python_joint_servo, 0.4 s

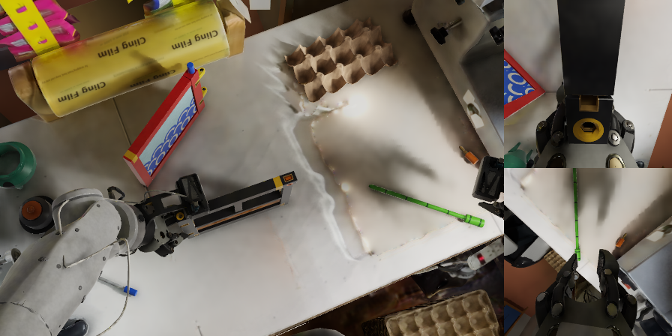R joints 109 -53 -145 -111 -22 -42 -14, 272 -491 95, 38 31 -87, 73 -68 8, 37. L joints 131 79 -115 -91 -8 -39 -2, 434 47 69, 0 -47 -88, -100 2 -1, 19. Camera 200 2 1063, 28 -12 -95, -39 -92 0
right.servo_j([1.905, -0.917, -2.534, -1.944, -0.380, -0.741, -0.252])
right.gripper.move(0.037)
left.servo_j([2.281, 1.373, -2.015, -1.593, -0.133, -0.685, -0.029])
left.gripper.move(0.019)

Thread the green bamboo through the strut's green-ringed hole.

right.servo_j([1.867, -0.856, -2.707, -1.895, -0.571, -0.715, -0.439])
right.gripper.move(0.038)
left.gripper.move(0.004)
